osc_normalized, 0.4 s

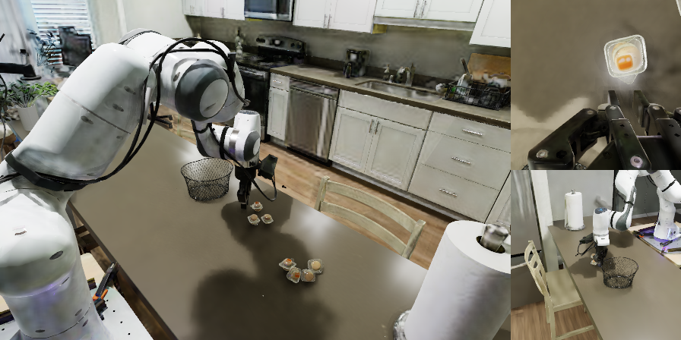R 619 173 22, 0 0 -100, -83 -56 0, 22. Camera -17 -489 663, 63 61 -48, 71 -70 4

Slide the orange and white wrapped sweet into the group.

[0.027, -0.036, -0.003, 0.000, 0.000, 0.000, 0.50]
